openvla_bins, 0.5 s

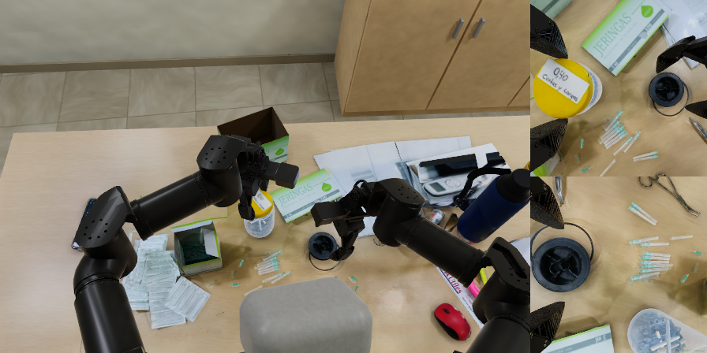R 160 186 1222, -36 55 75, -32 -83 46, 92. L -17 75 1171, 16 54 83, -36 81 -46, 78. Camera 1196, -1 -49 -87

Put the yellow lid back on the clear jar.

128 128 128 128 128 128 255 129 130 132 138 107 140 187
